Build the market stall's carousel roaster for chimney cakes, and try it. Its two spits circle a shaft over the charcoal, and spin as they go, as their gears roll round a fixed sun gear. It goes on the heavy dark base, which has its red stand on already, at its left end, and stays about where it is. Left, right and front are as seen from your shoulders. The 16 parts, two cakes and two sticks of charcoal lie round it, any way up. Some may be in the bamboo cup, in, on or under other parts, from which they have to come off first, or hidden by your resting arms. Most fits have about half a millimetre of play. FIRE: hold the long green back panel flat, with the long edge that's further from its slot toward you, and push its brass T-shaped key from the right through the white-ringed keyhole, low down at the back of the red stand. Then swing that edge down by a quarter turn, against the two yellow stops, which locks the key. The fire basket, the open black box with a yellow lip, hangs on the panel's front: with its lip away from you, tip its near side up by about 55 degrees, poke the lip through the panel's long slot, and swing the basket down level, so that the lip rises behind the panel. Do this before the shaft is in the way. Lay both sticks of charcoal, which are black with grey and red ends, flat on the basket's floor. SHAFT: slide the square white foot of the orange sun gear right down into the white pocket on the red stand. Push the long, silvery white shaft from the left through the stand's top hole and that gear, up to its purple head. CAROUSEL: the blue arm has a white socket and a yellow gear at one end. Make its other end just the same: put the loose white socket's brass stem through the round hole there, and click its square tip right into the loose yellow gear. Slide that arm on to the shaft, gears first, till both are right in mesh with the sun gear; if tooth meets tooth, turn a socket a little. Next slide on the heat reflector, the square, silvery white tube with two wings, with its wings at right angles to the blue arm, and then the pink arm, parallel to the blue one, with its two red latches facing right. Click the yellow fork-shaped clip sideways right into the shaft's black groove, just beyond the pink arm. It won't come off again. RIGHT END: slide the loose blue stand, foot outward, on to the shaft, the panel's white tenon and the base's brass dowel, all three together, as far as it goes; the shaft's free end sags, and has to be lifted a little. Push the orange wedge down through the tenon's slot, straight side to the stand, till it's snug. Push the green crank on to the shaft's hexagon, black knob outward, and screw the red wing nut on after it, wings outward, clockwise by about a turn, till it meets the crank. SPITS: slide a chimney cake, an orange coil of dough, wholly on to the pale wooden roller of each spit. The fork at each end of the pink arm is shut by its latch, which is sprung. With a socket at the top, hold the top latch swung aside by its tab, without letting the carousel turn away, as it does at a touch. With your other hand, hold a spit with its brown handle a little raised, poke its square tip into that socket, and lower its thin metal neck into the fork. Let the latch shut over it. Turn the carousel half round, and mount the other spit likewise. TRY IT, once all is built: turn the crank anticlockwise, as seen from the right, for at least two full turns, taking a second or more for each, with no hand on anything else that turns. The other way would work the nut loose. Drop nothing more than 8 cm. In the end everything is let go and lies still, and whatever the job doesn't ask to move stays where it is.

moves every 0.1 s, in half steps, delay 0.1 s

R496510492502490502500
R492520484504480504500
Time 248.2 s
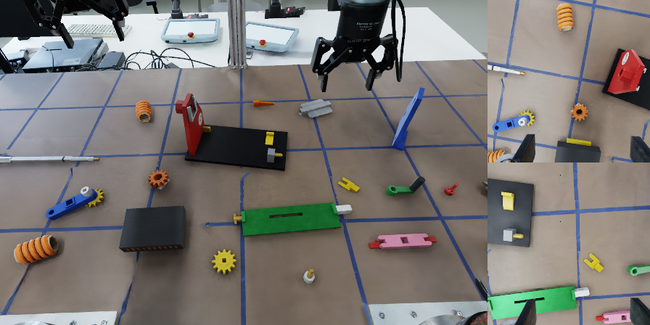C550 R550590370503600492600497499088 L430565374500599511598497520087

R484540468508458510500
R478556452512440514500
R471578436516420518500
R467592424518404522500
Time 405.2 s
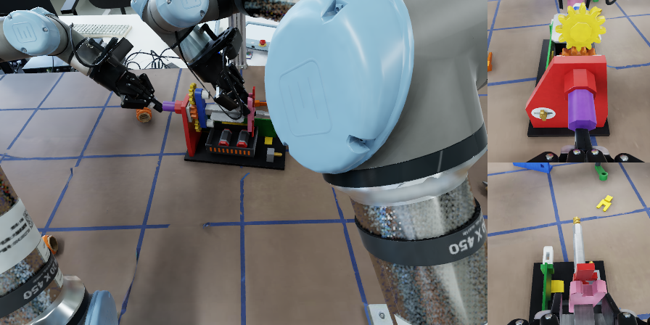C550 R500613390560579493486501401041 L442620397573567488484500401000

R460444506
R444424508
R444418512498494504500
R450418514496488506500
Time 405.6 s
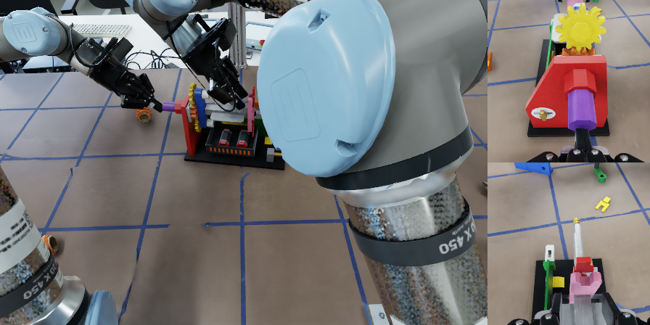C550 R496608390560579493486501401041 L442620397573567488484500401000

R474426522490470514500
R494432532486454522500
R520438538482432530500
R538434544480418536500
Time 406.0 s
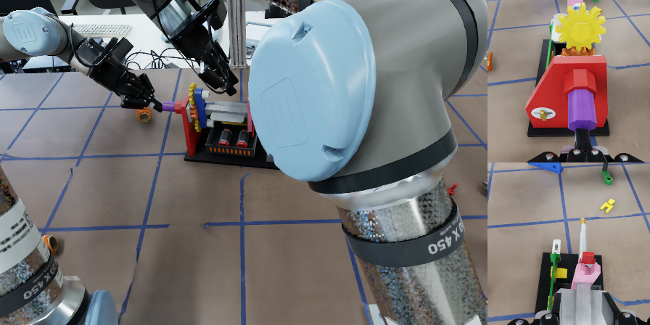C550 R492599393557582496497497400041 L442620397573567488484500401000

R562444532478404538500
R580450519480396538500
R600464497484390536500
R616474477488386534500
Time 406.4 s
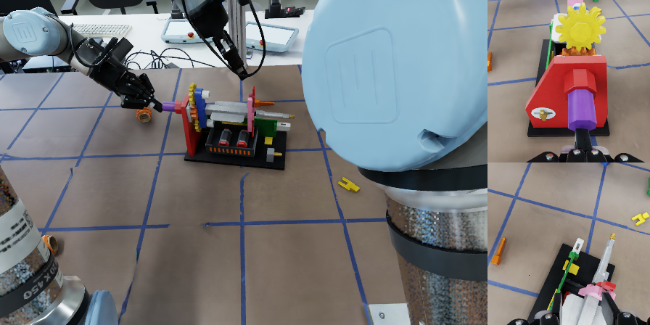C550 R498593397543590506534490407041 L442620397573567488484500401000

R632484459494384532500
R642490447498382530500
R648494441504380526500
R652496437508380524500
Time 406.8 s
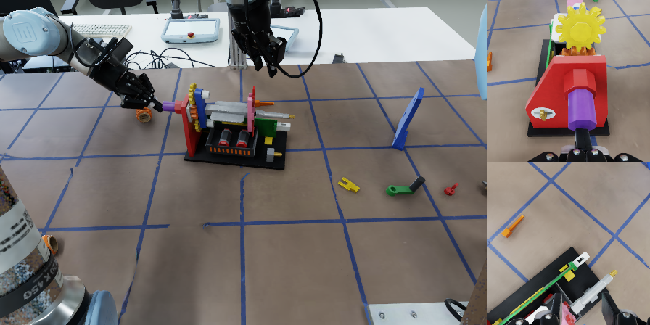C550 R515590393520596519578495438041 L442620397573567488484500401000

R653498435514382520500
R651500435520384516500
R647516431524388514500
R641532427528394512500
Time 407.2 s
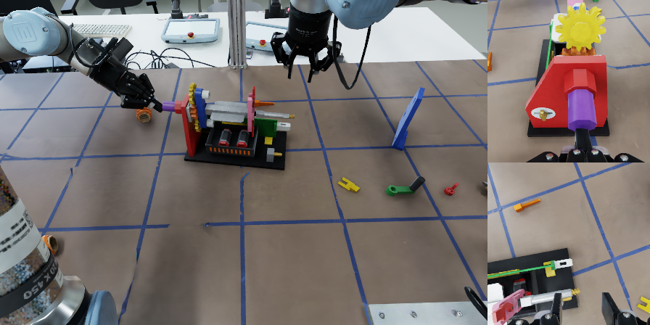C550 R532590386502596527597505477041 L442620397573567488484500401000

R635564415530402510500
R631590407532406508500
R623618399532416506500
R615636393532424504500
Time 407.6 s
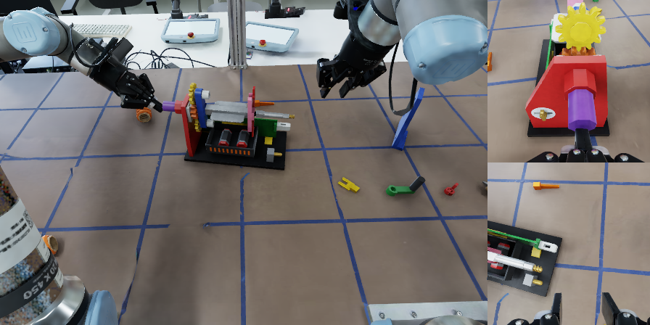C550 R548597377483592535598510520041 L442620397573567488484500401000

R605652391532434504500
R597660389532440502500
R587658393530446502500
R579654399528450502500
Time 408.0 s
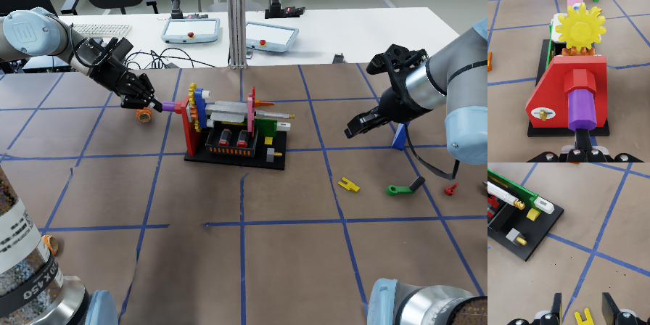C550 R562615364471587539587508549041 L442620397573567488484500401000

R567634411524458502500
R557616424520464502500
R542590440516474502500
R532570454512480502500
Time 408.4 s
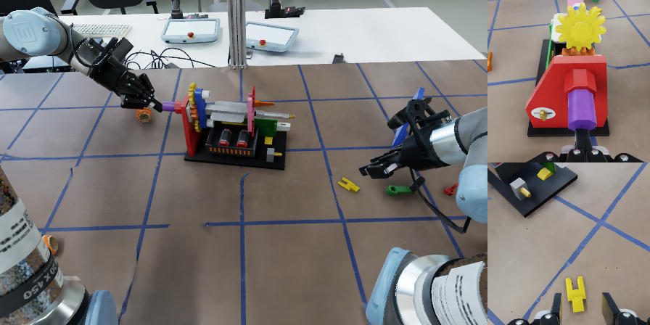C550 R571632353462583541576503565041 L442620397573567488484500401000

R520546468510486500500
R512528480506492500500
R506514488504496500500
R504508494
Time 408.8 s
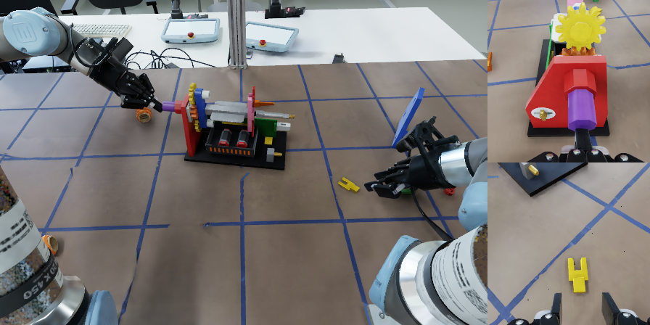C550 R574638349459581542572501570041 L442620397573567488484500401000

R502504498
hold
hold
hold
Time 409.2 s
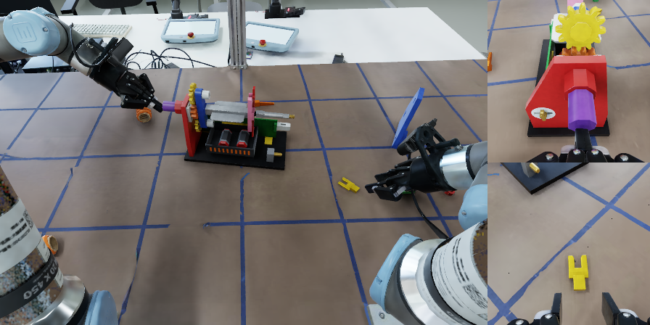C550 R574639348459581542572500570041 L442620397573567488484500401000

hold
hold
R492512508
R486524516
R480540524498502498500
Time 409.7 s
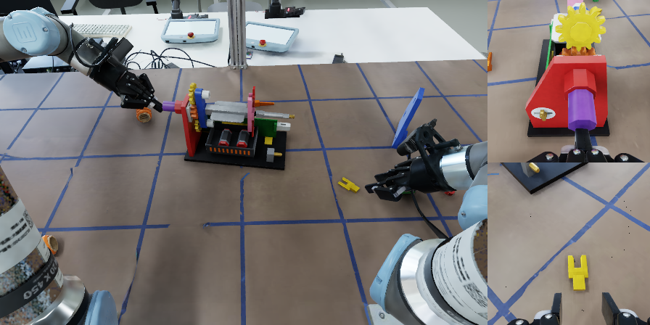C550 R574640349459581542572500570041 L442620397573567488484500401000

R474550530
R472554532
R472556532
R474550528
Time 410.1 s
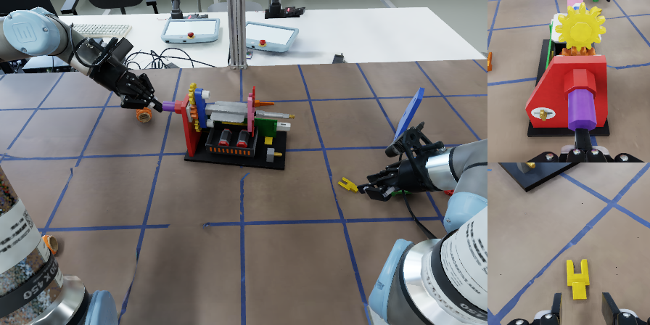C550 R572645352460581542572500569041 L442620397573567488484500401000

R478544524
R486530516
R492520510
R496510506500500500460
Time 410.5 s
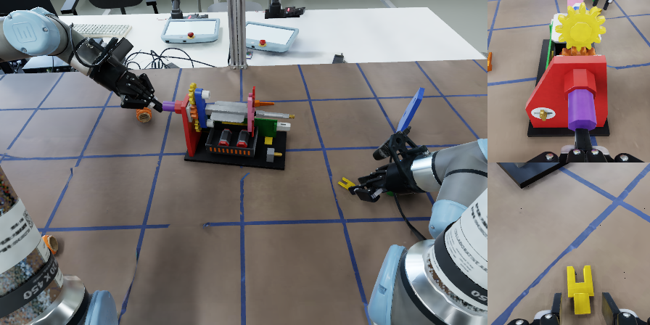C550 R569650355460581542572500569041 L442620397573567488484500401000

R498504504500500500460
R500502502500500500460
hold
R500500502500500500473
